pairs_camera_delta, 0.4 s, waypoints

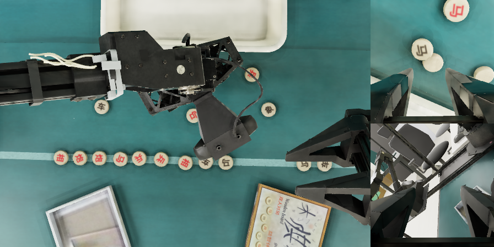R 134 53 585, -100 6 1, -4 -67 74, 45. L 9 -71 826, 2 -3 100, -87 50 3, 31. Camera 863, -1 -5 -100

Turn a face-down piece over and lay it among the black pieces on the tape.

L: position x=-7 y=-6 z=+6 rotation rx=+0.8 ry=+0.7 rz=+2.6 grip=+1
